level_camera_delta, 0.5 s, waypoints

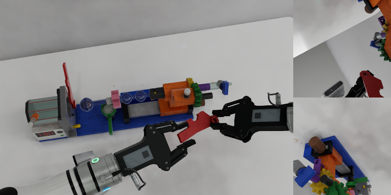R 146 615 264, -81 55 20, -23 1 -97, 22. L 71 581 218, 90 2 43, -38 -46 80, 29. Camera 785, 0 89 46, 100 0 0

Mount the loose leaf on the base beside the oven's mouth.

R500500500500500500513 L500500500500499500471
